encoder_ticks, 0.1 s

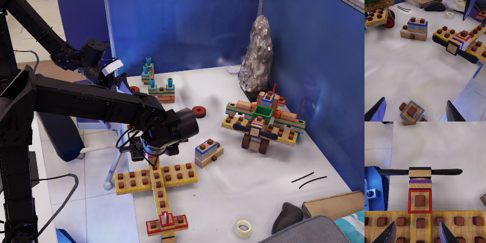R joints 1 100 74 -52 -35 -73, 352 -190 114, 12 58 -80, 98 -19 1, 45. L joints -19 92 38 29 32 16, 349 63 117, 49 -79 -36, -85 -53 3, 63. Camera 161 -819 740, 31 71 -63, 92 -40 0
2060,3186,2890,1459,1652,1212,45,1828,3092,2477,2380,2412,2235,63

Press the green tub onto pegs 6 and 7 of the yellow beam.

2060,3186,2890,1459,1652,1212,45,1876,3068,2510,2254,2405,2276,71
